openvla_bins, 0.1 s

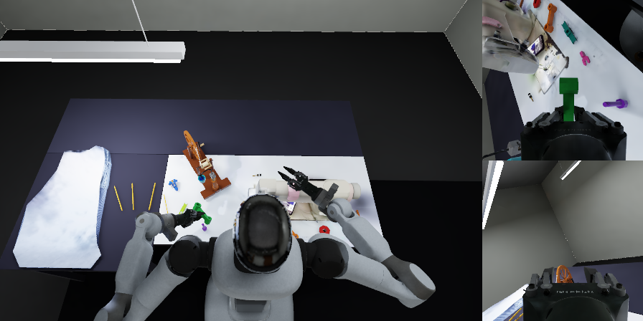R 188 43 1220, -77 -57 29, 57 -41 71, 51. L -182 261 1291, 63 1 78, -44 83 35, 18. Camera 1427, 0 -50 -87

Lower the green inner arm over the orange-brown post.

106 128 125 129 123 121 124 133 126 129 133 135 133 0
